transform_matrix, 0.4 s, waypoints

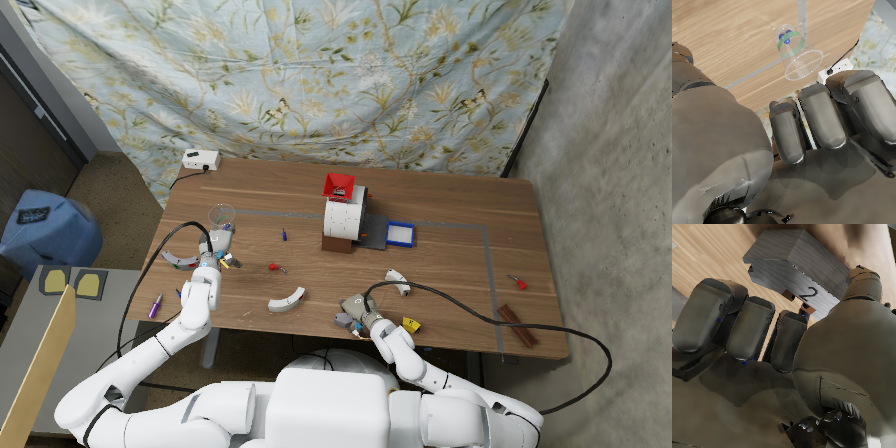R 352 -27 37, 4 1 -100, -95 -31 -4, 53, tips -43 -141 236, -39 -207 236, -9 -152 134, 12 -153 130, 32 -157 124. L 497 356 191, 24 10 -97, 90 36 26, 95, tips -66 118 226, -70 232 225, -23 155 128, -2 156 126, 18 164 119. Camera -106 5 1329, 54 2 -84, 6 -100 1
right matrix: 0.315 -0.948 0.037 0.352 -0.949 -0.315 0.015 -0.027 -0.002 -0.040 -0.999 0.037; gripper: 0.053; thumb: -0.043 -0.141 0.236; index: -0.039 -0.207 0.236; middle: -0.009 -0.152 0.134; ring: 0.012 -0.153 0.130; little: 0.032 -0.157 0.124
left matrix: -0.374 0.897 0.237 0.497 0.927 0.361 0.100 0.356 0.004 0.257 -0.966 0.191; gripper: 0.095; thumb: -0.066 0.118 0.226; index: -0.070 0.232 0.225; middle: -0.023 0.155 0.128; ring: -0.002 0.156 0.126; little: 0.018 0.164 0.119

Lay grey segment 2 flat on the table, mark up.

right matrix: 0.315 -0.949 0.035 0.352 -0.949 -0.314 0.015 -0.027 -0.004 -0.038 -0.999 0.037; gripper: 0.013; thumb: -0.038 -0.151 0.234; index: -0.034 -0.195 0.235
left matrix: -0.375 0.896 0.236 0.497 0.927 0.362 0.098 0.356 0.003 0.256 -0.967 0.191
